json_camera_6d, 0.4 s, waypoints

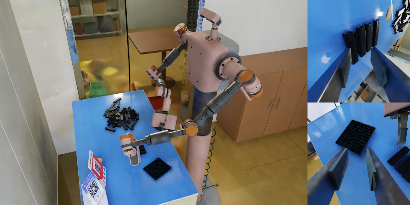R 39 226 1483, -18 97 -15, -95 -13 30, 25. L -97 292 1508, 9 16 98, -15 -97 17, 29. Camera 1141, 0 -83 -56
{"right": {"position": [0.039, 0.226, 1.483], "rotation": [-0.272, -0.193, -0.943, -0.945, -0.130, 0.299], "gripper": 0.025}, "left": {"position": [-0.097, 0.292, 1.508], "rotation": [-0.984, 0.165, 0.062, -0.152, -0.973, 0.171], "gripper": 0.029}}

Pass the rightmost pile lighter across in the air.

{"right": {"position": [0.039, 0.226, 1.483], "rotation": [-0.273, -0.195, -0.942, -0.945, -0.129, 0.301], "gripper": 0.025}, "left": {"position": [-0.096, 0.158, 1.475], "rotation": [-0.989, 0.126, 0.077, -0.113, -0.981, 0.155], "gripper": 0.030}}
